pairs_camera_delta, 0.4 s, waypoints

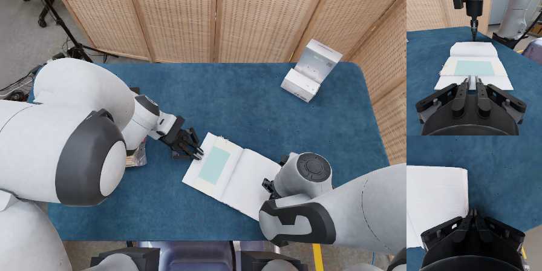R 248 200 800, 4 40 91, 88 41 -22, 1. L -19 66 847, 74 56 38, -46 82 -33, 15. Camera 837, 0 -38 -93

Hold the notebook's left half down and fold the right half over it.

R: position x=-17 y=-17 z=-15 rotation rx=+0.7 ry=-0.1 rz=-0.3 grip=-1 | L: position x=+0 y=+2 z=+6 rotation rx=+0.2 ry=-0.6 rz=+0.3 grip=-1
